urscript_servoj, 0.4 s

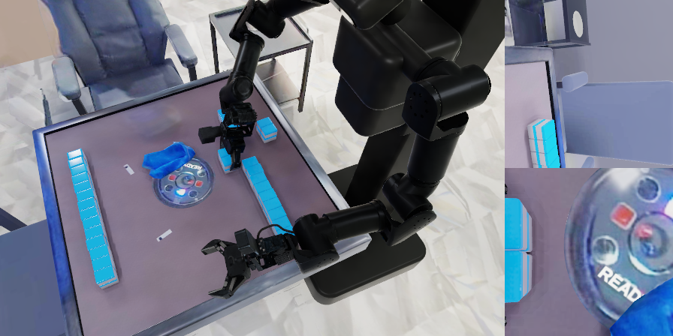R joints -24 -45 63 -97 -101 31 -57, 351 -190 23, 26 0 -97, -2 -100 0, 99. L joints 0 11 -4 -91 8 13 -6, 571 233 181, 96 -15 -23, -16 -99 -2, 107. Camera 571 581 1116, -22 -53 -82, -92 38 0
servoj([-0.4246, -0.7910, 1.0994, -1.6911, -1.7671, 0.5325, -0.9906]) # right
rq_move(19) # right
servoj([0.0047, 0.1962, -0.0669, -1.5964, 0.1434, 0.2239, -0.0976]) # left
rq_move(0) # left

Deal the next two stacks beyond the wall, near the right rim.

servoj([-0.4247, -0.7874, 1.1028, -1.6911, -1.7646, 0.5322, -0.9925]) # right
rq_move(62) # right
